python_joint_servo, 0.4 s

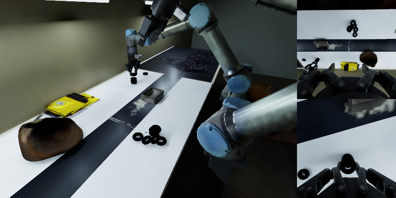R joints 90 -51 73 -113 -91 16, 734 -133 83, 0 0 -100, 27 96 0, 48. L joints 72 -127 113 -103 -83 -16, 367 313 420, 47 -2 -88, 1 100 -2, 87. Camera 67 858 536, 41 -76 -50, -88 -47 0
right.servo_j([1.572, -0.882, 1.270, -1.968, -1.583, 0.279])
right.gripper.move(0.048)
left.servo_j([1.249, -2.224, 1.964, -1.792, -1.446, -0.272])
left.gripper.move(0.087)

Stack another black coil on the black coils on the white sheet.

right.servo_j([1.574, -0.871, 1.284, -1.991, -1.584, 0.279])
right.gripper.move(0.030)
